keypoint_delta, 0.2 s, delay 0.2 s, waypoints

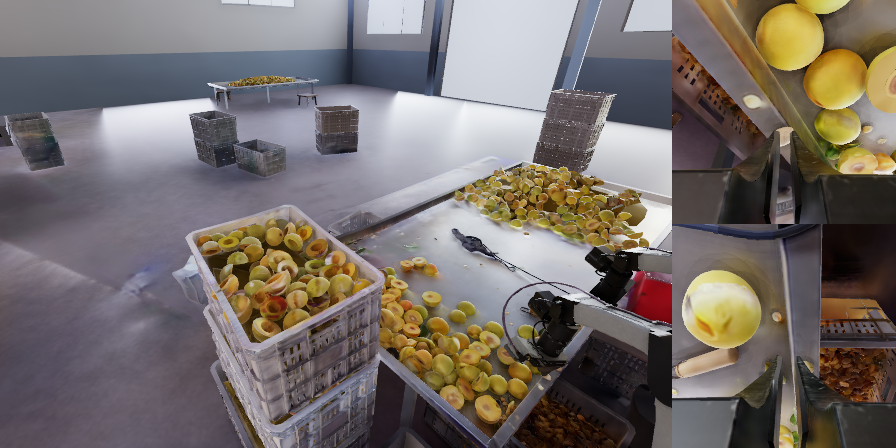R 890 832 883, 15 96 22, 55 10 -83, 9. L 586 832 648, -20 98 -1, -18 -3 98, 8. Camera 915, 0 48 88, 100 0 0

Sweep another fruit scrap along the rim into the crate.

R503514499508506479501501484 L493514502501501485501499494
